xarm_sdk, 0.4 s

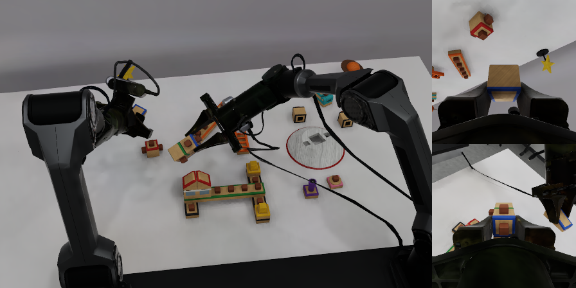R 333 106 172, -18 84 -51, 78 44 44, 31. L 436 243 160, 72 -29 -63, 52 82 22, 31. Camera -489 151 1047, 68 -7 -73, -11 -99 0
right.set_servo_cartesian([332.7, 105.6, 172.1, 139.1, -47.5, 151.6])
right.set_gripper_position(267)
left.set_servo_cartesian([435.9, 242.7, 160.0, 160.6, 48.3, 133.0])
left.set_gripper_position(266)

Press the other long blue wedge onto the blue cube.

right.set_servo_cartesian([332.6, 105.5, 171.9, 139.1, -47.5, 151.6])
right.set_gripper_position(0)
left.set_servo_cartesian([389.8, 215.1, 181.6, 151.1, 51.1, 113.7])
left.set_gripper_position(0)
